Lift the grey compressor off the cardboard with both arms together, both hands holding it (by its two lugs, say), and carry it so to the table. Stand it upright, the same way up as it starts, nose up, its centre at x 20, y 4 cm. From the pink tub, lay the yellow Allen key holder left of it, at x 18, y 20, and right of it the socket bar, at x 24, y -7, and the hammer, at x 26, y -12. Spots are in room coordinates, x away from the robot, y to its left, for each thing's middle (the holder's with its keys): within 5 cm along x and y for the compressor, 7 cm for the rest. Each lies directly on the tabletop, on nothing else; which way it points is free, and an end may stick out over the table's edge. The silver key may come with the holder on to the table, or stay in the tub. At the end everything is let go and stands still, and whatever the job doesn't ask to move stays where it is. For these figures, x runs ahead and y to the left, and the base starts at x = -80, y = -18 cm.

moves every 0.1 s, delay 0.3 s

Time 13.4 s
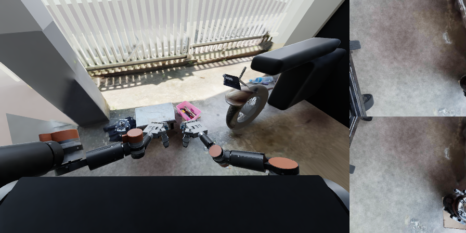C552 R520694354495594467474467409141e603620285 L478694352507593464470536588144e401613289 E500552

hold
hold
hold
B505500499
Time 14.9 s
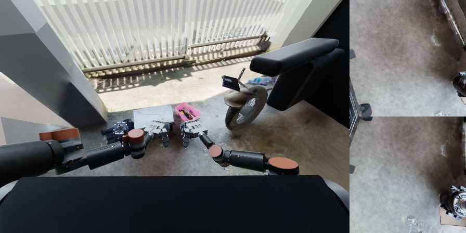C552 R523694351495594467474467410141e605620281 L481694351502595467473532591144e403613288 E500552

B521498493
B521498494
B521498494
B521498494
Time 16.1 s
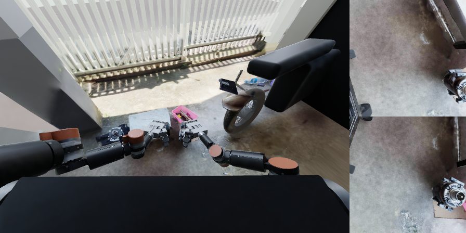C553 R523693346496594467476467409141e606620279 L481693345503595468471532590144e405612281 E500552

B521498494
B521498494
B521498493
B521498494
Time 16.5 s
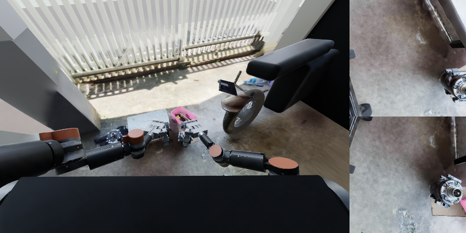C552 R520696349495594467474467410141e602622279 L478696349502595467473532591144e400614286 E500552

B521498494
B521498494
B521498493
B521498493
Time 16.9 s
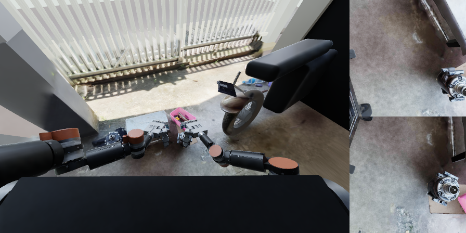C553 R523697349495594467475467409141e605623280 L481697348502595468472532591144e403615285 E500552

B521498493
B521498494
B521497494
B521497494
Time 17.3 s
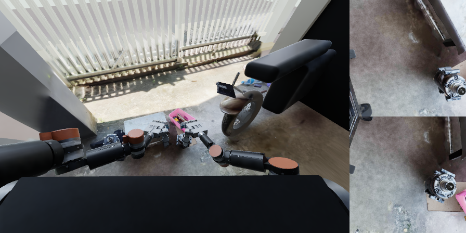C552 R521695349495594467474467409141e603622280 L479696349502595468472532591144e401614285 E500552

B521497494
B521498494
B521498494
B521498494
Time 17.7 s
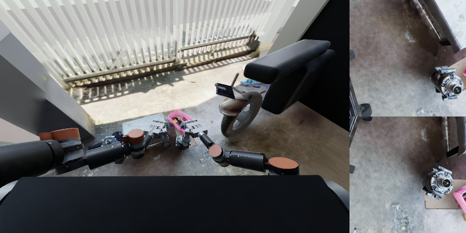C553 R526696347495594467474467410141e608623277 L484697347502595467473532591144e406615284 E500552

B521498494
B521498493
B521498493
B521498494
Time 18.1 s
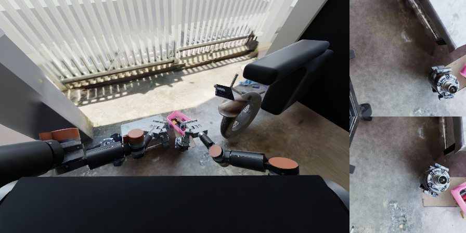C553 R527694353495594467474467409141e609621284 L485694353502595468473532591144e407613290 E500552

B521498494
B521498494
B521498494
B521498494
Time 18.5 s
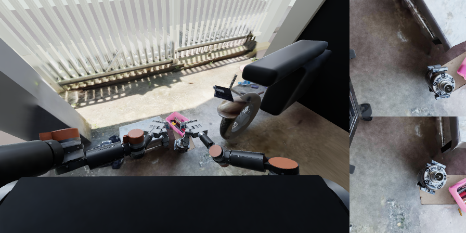C553 R519696349495594467473467410141e601622279 L477696349502595467474532591144e399614286 E500552

B521498493
B521498493
B521498494
B521498494
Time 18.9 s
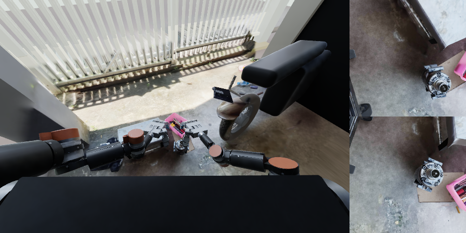C553 R520696348494594467472467410141e601622277 L478696348502595467474532591144e399614286 E500552

B521498494
B521498494
B521498494
B521498494
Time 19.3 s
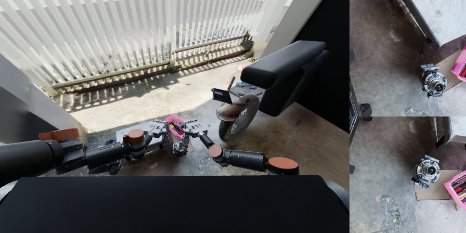C552 R519692347495594467474467409141e601618277 L477692346502595468473532591144e399610283 E500552

B521498493
B521498493
B521498494
B521498494
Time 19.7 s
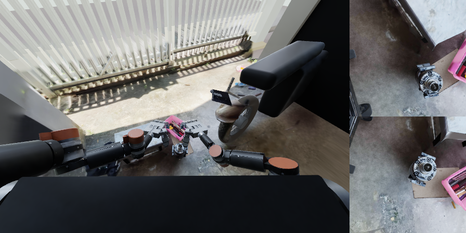C552 R526692353495594467473467410141e607619283 L484692354502595467474532591144e406611291 E500552

B521498494
B521498494
B521498494
B521498493
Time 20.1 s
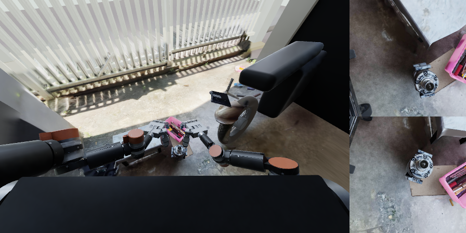C552 R526697353495594467474467409141e608623284 L484697353502595468473532591144e407615290 E500552

B521498493
B521498494
B521498493
B521498494
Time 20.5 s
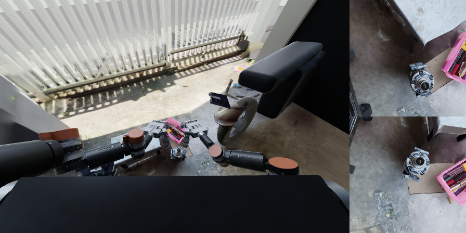C551 R528690351495594467475467409141e611617283 L486691351503595468472532591144e409609287 E500552

B521498494
B521498494
B516498495
B511498496
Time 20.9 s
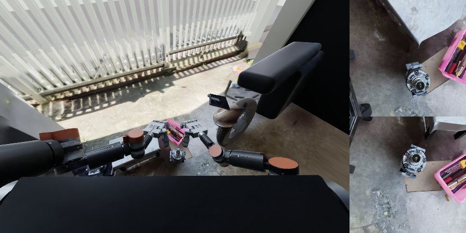C552 R526694347495594467473467410141e607620277 L484694347502595467474532591144e406612284 E500552

B507499498
hold
hold
hold
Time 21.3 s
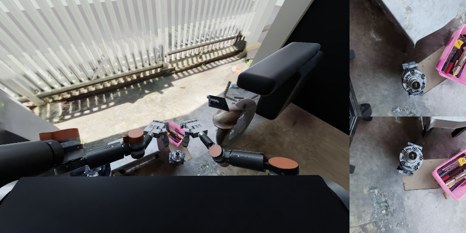C553 R525698346495594467474467409141e607624276 L483698346502595468473532591144e405616282 E500552

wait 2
R500506500 L500506499500500500493
R501512499 L501512499500501500493
R501513498 L501514499
R501513499 L500514499
R501513499501500500488 L501514498500500500493
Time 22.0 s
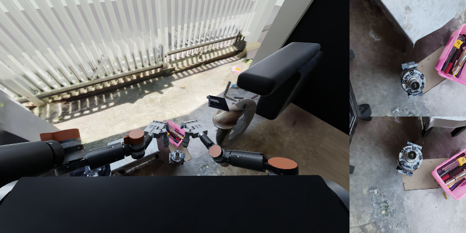C553 R525700346494594467474466410141e606624276 L483700345502595468474532591137e407617282 E500552

R501513499501500500488 L501514498500500500493
R501514499 L501514498
R501514499 L501513499e521501488
R501514499 L501513498e529499484
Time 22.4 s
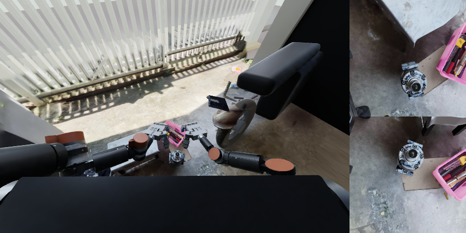C553 R526706345494594467474467409128e603625275 L484706345502595468474531591131e412617279 E500552

R501513499 L501515497
R501513499 L502515497
R501515499 L501516499e498522493
R501515499500500500494 L500515499500500500493e497523492
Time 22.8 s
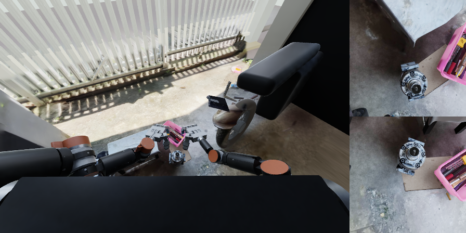C553 R526711345494594467474467409127e599626273 L484711345502595468474531591128e421618275 E500552

R501515499500500500494 L500516497499499500493
R501515499e504513505 L501516498
R501515499e504514506 L501515499
R502516500 L501515500
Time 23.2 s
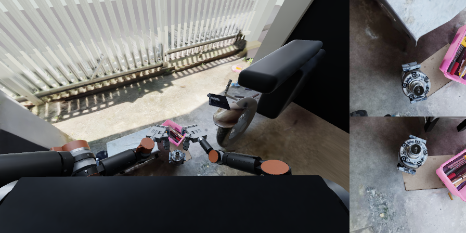C552 R520711350495594467474467409124e593625279 L478711349502595468473531591123e415618277 E500552

R501516499 L501516500
R501515499 L501516499e501520493
R501515499 L501515499e500520493
R501515499500500500492 L500516498499499499492
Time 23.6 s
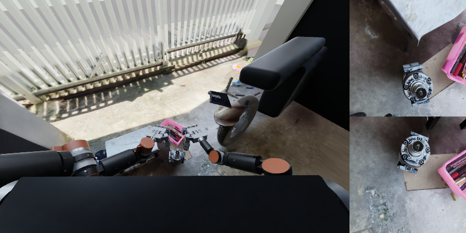C553 R527709345495594467474467409121e601623275 L485710345501595468474532591120e421617273 E500552

R501515499500500500492 L501515499500500499492
R501515500 L501516499
R501515500 L500516499
R501515499 L500516499
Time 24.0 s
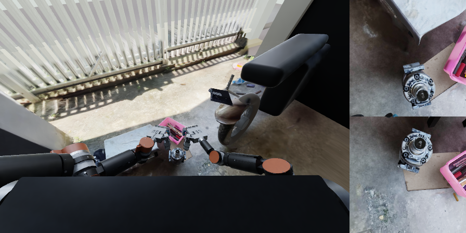C552 R521708351495594467475467409114e597622283 L480708351502595468473532591114e416616277 E500552

R501515499 L501515499
R501516499 L501515499
R501515499 L501515499
R501515499500500500494 L501515499500500500493
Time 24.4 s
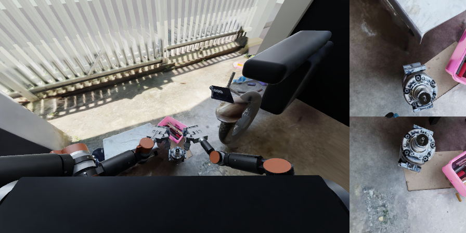C553 R522707346494594467474467409112e597621277 L480707346502595468474532591111e415616273 E500552

R501515499500500500494 L501516499500500500493
R501515499 L501516499
R501515500 L501515499
R501513500 L500513499e501516495
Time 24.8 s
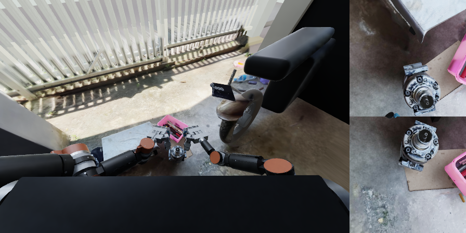C552 R528708345494594467473467409108e602622277 L486708346502595468475532591107e421617273 E500552

R501512499 L500512499e501515494
R501511499 L500512498
R500510499 L501511499
R500509500 L501509500
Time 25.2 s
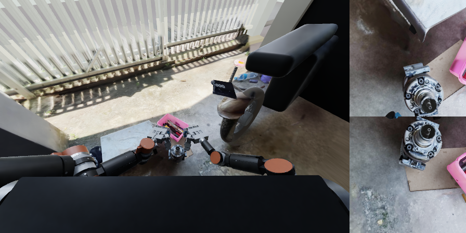C553 R523712342494594467474467409105e598626274 L481712342502595468475531591104e416621269 E500552

R501508500e499503504 L500508500e511501499
R501506499 L501506499
R501506500 L500508498
R500506500 L500506500
